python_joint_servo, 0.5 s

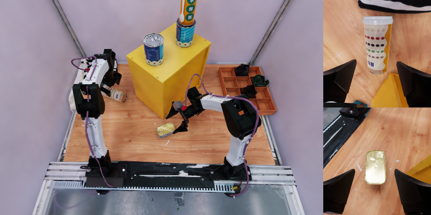R joints 27 109 60 -31 -75 -79, 229 -17 88, -39 89 -25, 92 40 -1, 87. L joints 0 127 114 -69 -19 -66, 453 331 101, 13 31 -94, 93 -38 0, 88. Camera -176 7 939, 51 3 -86, 2 -100 -2
right.servo_j([0.472, 1.898, 1.053, -0.541, -1.309, -1.373])
right.gripper.move(0.087)
left.servo_j([-0.002, 2.220, 1.995, -1.204, -0.325, -1.157])
left.gripper.move(0.088)

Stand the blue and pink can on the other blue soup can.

right.servo_j([0.511, 1.941, 0.970, -0.261, -1.300, -1.227])
right.gripper.move(0.079)
left.gripper.move(0.089)
